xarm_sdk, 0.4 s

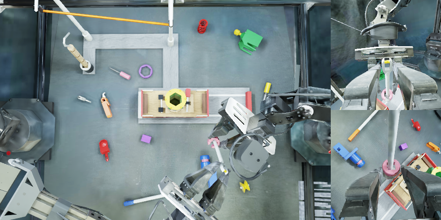R -20 -107 220, -35 59 -73, 62 73 29, 28. L -77 -99 317, 74 -67 5, -64 -72 -28, 15. Camera -3 4 857, 8 2 -100, 1 -100 -2
right.set_servo_cartesian([-19.9, -107.4, 220.4, 158.0, -38.0, 153.7])
right.set_gripper_position(417)
left.set_servo_cartesian([-76.8, -98.8, 317.2, -80.9, -73.4, -141.2])
left.set_gripper_position(225)

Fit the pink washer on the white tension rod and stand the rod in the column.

right.set_servo_cartesian([-14.8, -110.3, 209.1, 159.0, -37.9, 152.6])
right.set_gripper_position(0)
left.set_servo_cartesian([-76.8, -98.8, 316.8, -80.8, -73.4, -141.3])
left.set_gripper_position(0)
